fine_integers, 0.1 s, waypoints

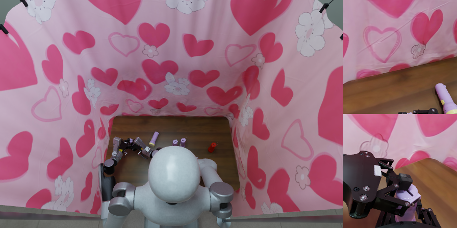R 416 309 78, 50 82 -28, 85 -52 0, 37. L 417 320 131, 88 -26 -40, -29 -96 -1, 0. Camera -90 7 1364, 51 0 -86, 1 -100 0
41634,30871,7824,-18578,-10413,-13947,3652,41716,31951,13145,24762,-3726,16240,0

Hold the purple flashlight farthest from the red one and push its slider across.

41636,30870,7823,-18573,-10445,-13905,2570,41619,30951,12466,24912,-3648,15976,0
